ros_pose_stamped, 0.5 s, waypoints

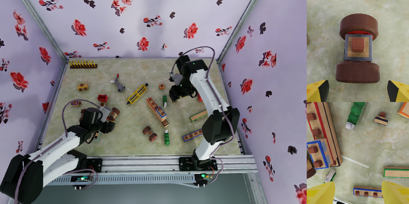R 306 -201 189, 3 12 -99, 41 -90 -10, 52. L 239 193 40, 57 -30 -76, -48 -88 0, 66. Camera -121 -44 912, 48 -3 -88, -2 -100 2
right_pose: {position: {x: 0.3056, y: -0.2008, z: 0.1887}, orientation: {x: -0.976, y: -0.211, z: -0.026, w: 0.056}}
right_gripper: {position: 0.0522}
left_pose: {position: {x: 0.2387, y: 0.1927, z: 0.0404}, orientation: {x: 0.910, y: -0.231, z: 0.333, w: 0.082}}
left_gripper: {position: 0.0664}

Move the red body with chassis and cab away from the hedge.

right_pose: {position: {x: 0.3043, y: -0.1319, z: 0.1513}, orientation: {x: -0.967, y: -0.256, z: -0.003, w: 0.009}}
right_gripper: {position: 0.0510}
left_pose: {position: {x: 0.2491, y: 0.1881, z: 0.0608}, orientation: {x: 0.899, y: -0.233, z: 0.359, w: 0.089}}
left_gripper: {position: 0.0663}
